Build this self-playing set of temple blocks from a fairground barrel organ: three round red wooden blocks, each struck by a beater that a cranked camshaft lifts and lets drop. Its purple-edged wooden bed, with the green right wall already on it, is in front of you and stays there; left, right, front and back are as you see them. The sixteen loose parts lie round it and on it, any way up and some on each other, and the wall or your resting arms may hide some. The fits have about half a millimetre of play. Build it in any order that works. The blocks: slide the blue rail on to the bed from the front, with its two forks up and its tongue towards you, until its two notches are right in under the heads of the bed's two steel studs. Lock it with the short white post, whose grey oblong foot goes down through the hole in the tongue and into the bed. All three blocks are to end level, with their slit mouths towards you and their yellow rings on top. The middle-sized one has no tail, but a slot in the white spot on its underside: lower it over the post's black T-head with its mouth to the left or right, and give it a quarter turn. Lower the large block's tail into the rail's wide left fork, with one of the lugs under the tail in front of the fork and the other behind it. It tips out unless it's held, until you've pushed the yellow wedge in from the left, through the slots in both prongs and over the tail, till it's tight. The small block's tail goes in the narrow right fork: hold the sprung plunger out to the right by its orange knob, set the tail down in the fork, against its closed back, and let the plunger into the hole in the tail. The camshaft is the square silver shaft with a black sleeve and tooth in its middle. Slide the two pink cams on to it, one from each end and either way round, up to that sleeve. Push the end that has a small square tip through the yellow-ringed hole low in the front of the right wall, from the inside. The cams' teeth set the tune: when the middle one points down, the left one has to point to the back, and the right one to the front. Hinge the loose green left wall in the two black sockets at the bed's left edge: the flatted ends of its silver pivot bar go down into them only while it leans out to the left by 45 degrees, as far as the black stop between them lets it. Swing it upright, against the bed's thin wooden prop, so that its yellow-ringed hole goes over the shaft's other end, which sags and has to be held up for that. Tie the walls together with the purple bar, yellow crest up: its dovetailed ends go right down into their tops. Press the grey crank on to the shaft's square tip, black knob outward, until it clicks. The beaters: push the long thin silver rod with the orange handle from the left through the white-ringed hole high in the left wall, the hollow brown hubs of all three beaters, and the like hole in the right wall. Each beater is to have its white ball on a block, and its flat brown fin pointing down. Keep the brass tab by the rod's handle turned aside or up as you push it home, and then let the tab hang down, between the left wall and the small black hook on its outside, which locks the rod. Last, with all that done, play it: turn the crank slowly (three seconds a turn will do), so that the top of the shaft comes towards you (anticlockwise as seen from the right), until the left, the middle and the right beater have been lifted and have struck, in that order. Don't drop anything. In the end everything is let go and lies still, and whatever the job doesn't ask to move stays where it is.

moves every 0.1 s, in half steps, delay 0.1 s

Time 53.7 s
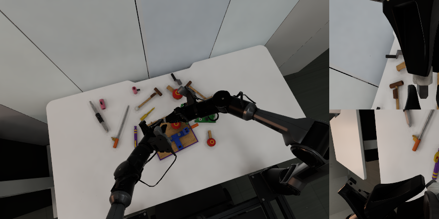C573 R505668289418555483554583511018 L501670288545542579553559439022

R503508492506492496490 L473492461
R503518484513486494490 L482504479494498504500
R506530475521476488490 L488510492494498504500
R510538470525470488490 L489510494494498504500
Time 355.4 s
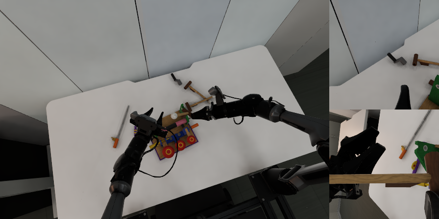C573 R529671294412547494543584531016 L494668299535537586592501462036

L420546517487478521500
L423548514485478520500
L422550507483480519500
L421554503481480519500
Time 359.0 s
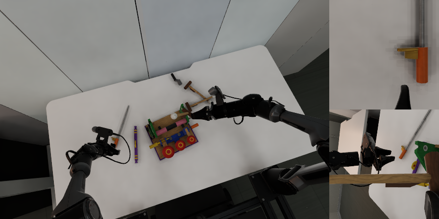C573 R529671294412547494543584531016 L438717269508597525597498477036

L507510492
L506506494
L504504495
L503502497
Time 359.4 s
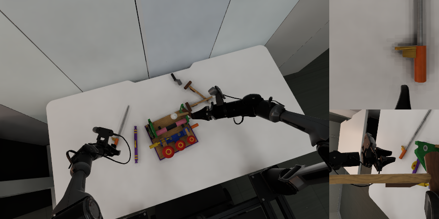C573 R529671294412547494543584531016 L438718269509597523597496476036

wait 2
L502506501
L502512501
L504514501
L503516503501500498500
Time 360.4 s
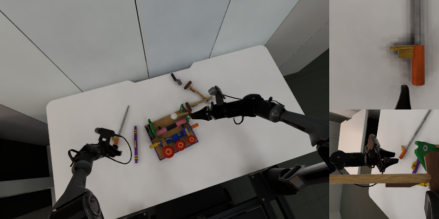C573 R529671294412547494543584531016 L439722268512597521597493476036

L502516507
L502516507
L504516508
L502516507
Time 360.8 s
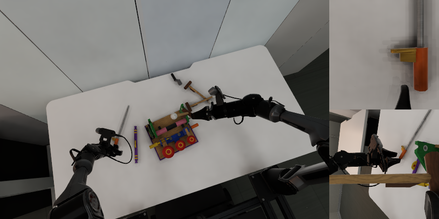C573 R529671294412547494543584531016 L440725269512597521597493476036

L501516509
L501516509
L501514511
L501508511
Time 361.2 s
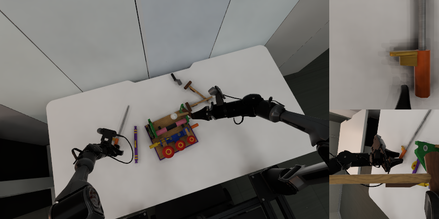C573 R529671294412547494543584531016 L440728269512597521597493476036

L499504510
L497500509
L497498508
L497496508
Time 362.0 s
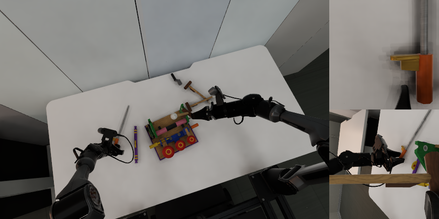C573 R529671294412547494543584531016 L440729270511597522597494476036

L499498502500500500464
L500500500500500500464
L500500500498500499478
L500500500498500499487
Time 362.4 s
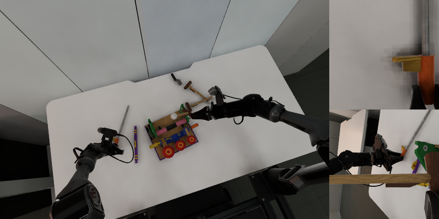C573 R529671294412547494543584531016 L440728270511597522597494476015

L500500500500500500487
L501500498500500500487
hold
L501500496
L501500496
L501500496
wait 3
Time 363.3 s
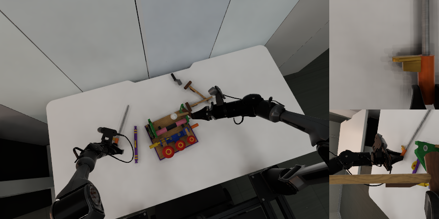C573 R529671294412547494543584531016 L440728270511597522597494476015

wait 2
R493504502506494500490 L500488500
R484508503515486499490 L500476500
R475514506524478498490 L497458503500504500490
R468518508531472496490 L494446504501506503490
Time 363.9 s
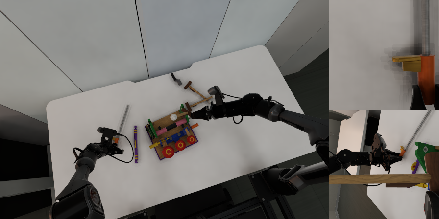C573 R529671295412548493542583536016 L440727270511597522597494476015

R462524506535468495490 L489444507503520503490
R463526504537466496490 L482446511504530506490
R463528504537466496490 L478450509504540506490
R463530504537466496490 L474452508504546506490
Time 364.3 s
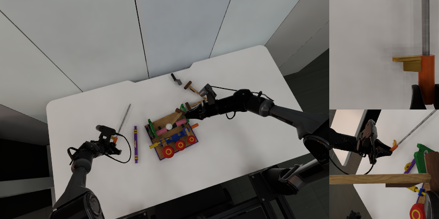C573 R523674296415551488536574557016 L439719271513597522594495466014

R463532504537466498490 L473452504504548506490
R463532504537466498490 L474450502504550506490
R465534503537464498490 L475450500504550506490
R465534503537464498490 L475448498504550506490
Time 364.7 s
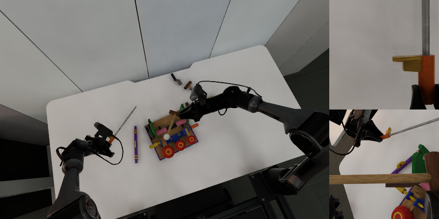C573 R517678297418555483525560576016 L435712271517597520582497443014

R466536501537464498490 L477450494504548506490
R466538501537464498490 L475452492504548508490
R468538502536464500490 L478458490504548506490
R468540502536464500490 L480466491504546506490
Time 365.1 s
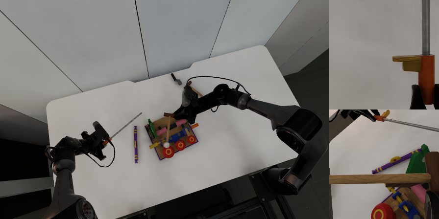C573 R512684298422559479509544589016 L432705270520597517565500424014

R468540500536464500490 L487496495504540506490
R468540500536464500490 L496524501504534506490
R470542500536464500490 L497526501503522503490
R470544500535464501490 L497520501501512503490
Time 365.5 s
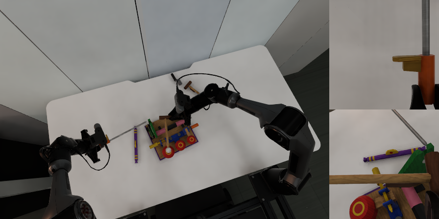C573 R507690298426563476490526596016 L431705269521597515547504412014

R473542499532466500490 L499510502
R477538499527470501490 L499504502
R482532498523476500490 L499504502
R487522500517484499490 L499504502
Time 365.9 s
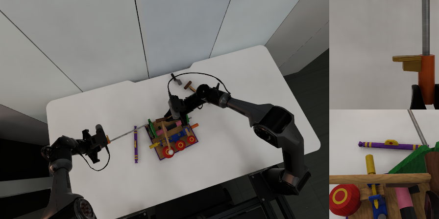C573 R503696298430566473473510596016 L430706269521597515544504410014

R487518500513486500490 L499504502
R487518502513488500490 L499502502
R487520500515486501490
R488522498515486499490
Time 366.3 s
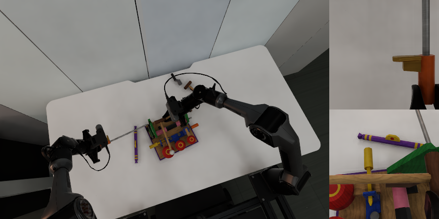C573 R502698297432568473465503594016 L430706269521597515544504410014

R487522500515486499490
R489518502511490499490
R492512504506494500490
R495508502
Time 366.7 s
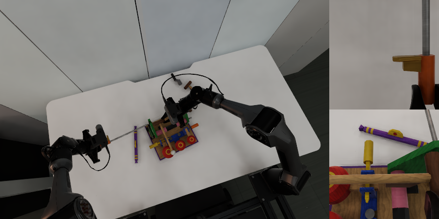C573 R500701297433569472459497591016 L430707269521597515544504410015

R497504503
R497504501
R497504501
R497504501
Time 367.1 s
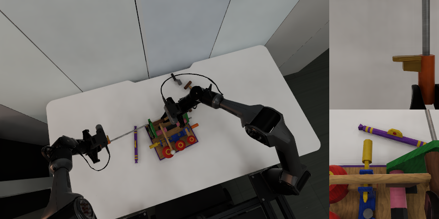C573 R500701297433569472458497591016 L430706269521597515544504410015

hold
hold
hold
hold
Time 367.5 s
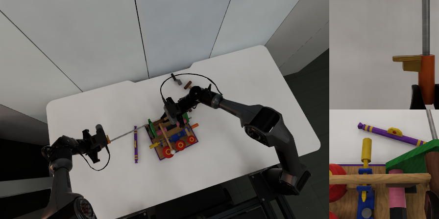C573 R500702297434570472458496591016 L430706269521597515544504410015

hold
R498502499
R497504501
R496506501498500499490
R494506500
R493508502496500499490
R493508502
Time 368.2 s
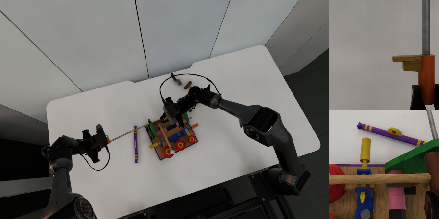C573 R499702298434569472458496590016 L430706269521597515544504410015

R496508505
R497508508
R496510511
R495510513
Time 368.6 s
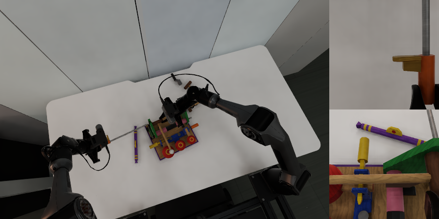C573 R498704298434569471457497590016 L430706269521597515544504410015

R497512516
R497512516
R497510514
R501506511
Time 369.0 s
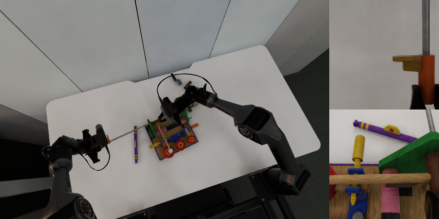C573 R497706299434569470456497590016 L430706269521597515544504410015

R502502507
R502500507
R502500507
R502500505
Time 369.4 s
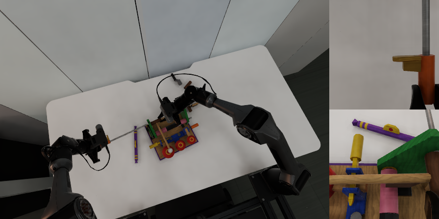C573 R496706299435569470456497590016 L430706269521597515544504410015

R502500505
R502500505
R502500505
hold
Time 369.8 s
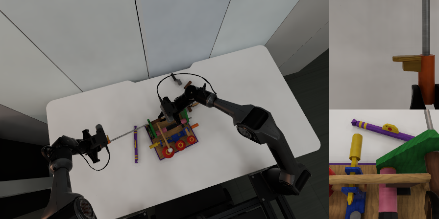C573 R497706300434569470457498590016 L430706269521597515544504410015

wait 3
R501500503
R503500503
R503500503
hold
hold
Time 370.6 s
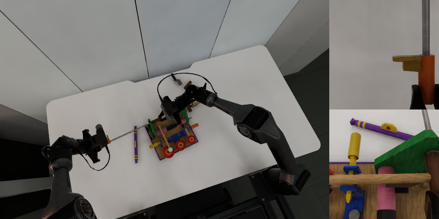C573 R497706301434569471457498590016 L430706269521597515544504410015

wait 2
L502504501
L502506501
L502506501
L503504499
L503502499
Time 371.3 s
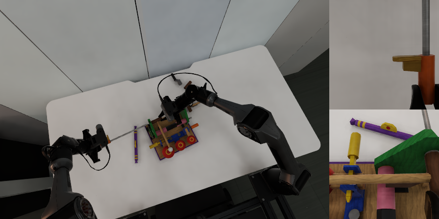C573 R497706301434569471457498590016 L430707270521597515544505410015

L503502497
L503502497
L503502497
L503502497
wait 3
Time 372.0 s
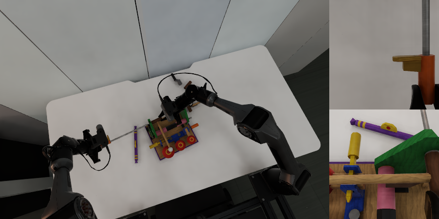C573 R497706301434569471457498590016 L431707269521597515543504410015

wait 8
L502500501
L504500501
L507500504
L509498505
L511498506
L511498506
L513498506
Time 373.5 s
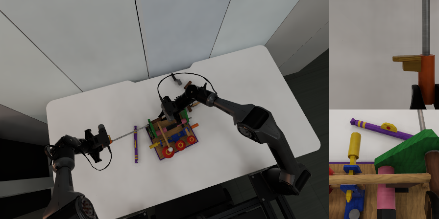C573 R497706301434569471457498590016 L432708270521597514542504409015

L512498508
L516498510
L521498513
L520498511
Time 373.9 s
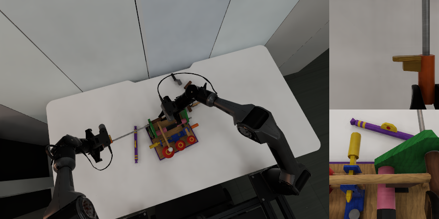C573 R497706301434569471457498590016 L432707270520597514542505409015

L500500500500500500490
L500500500
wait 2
L498502499501496496490
L494504498502494494490
L494504498502494494490
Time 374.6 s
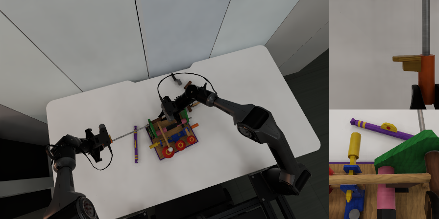C573 R497706301434569471457498590016 L432707270520597515542505409015

L495504496
L497506497
L497506497
L497504497
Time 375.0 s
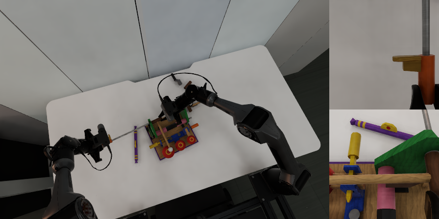C573 R497706301434569471457498590016 L432707270522596516544506410015

L495504496
L497504497
L499504497
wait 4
L502500501
L504500501
L507500504
L509500505
L513498506
L516498508
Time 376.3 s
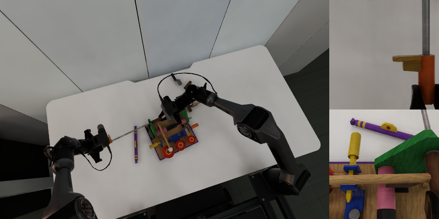C573 R497706301434569471457498590016 L432708270522596516544505410015

L516498508
L516498510
L518498510
L520498511
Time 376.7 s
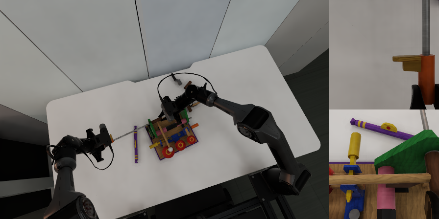C573 R497706301434569471457498590016 L434708271522596516544505410014

L518498510
L518496510
L516496508
L518496508
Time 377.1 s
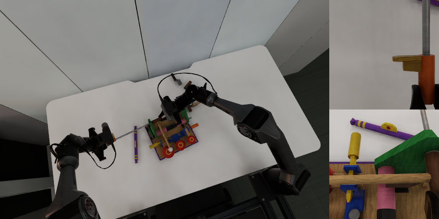C573 R497706301434569471457498590016 L436708272522596516543505410014

L520496511
L516496510
L516494510
L516494510
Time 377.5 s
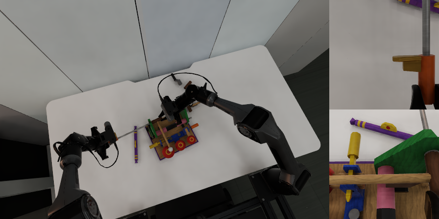C573 R497706301434569471457498590016 L438708273522596516544505410014

L520494511
L520494511
L514494509
L511494506
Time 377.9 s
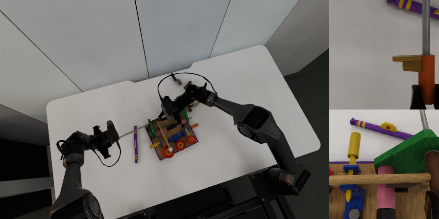C573 R497706301434569471457498590016 L441708274522596516544504410014

L507494504
L507494504
L507494504
L507494504
L507494504
L507494504
L505494504
L503496503
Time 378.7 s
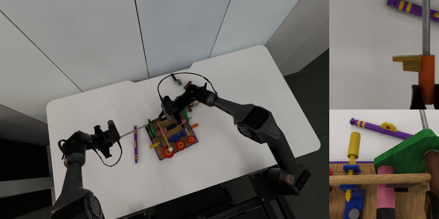C573 R497706301434569471457498590016 L442708274522596516544505410014

L501496503
L499496502
hold
hold
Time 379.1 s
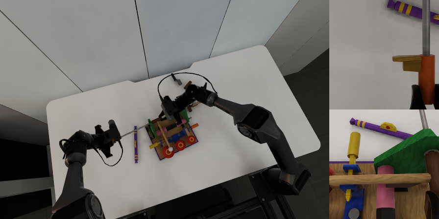C573 R497706301434569471457498590016 L442708275522596516544505410014

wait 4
R500500500500500500524
R500500500500500500524
R499500502500500500518
hold
hold
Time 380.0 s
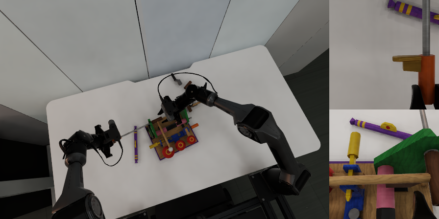C573 R497706301434569471457498590038 L442708275522596516544505410014

hold
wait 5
R509492503
R518482508
R534466518503500499500
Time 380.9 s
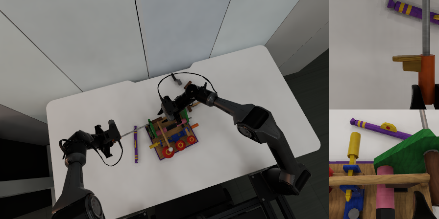C573 R497706301434569470457498590038 L442708275522596516544505410014

R547450529505500498500
R555444542515502494500
R558444552520504490500
R556452553523504487500
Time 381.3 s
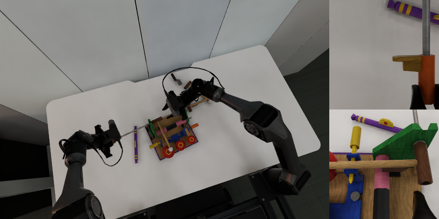C573 R504700306436572473457495590038 L442708275522596516544505410014

R557458555524506485500
R561460557525506483500
R563458557525508483500
R569470557524508481500
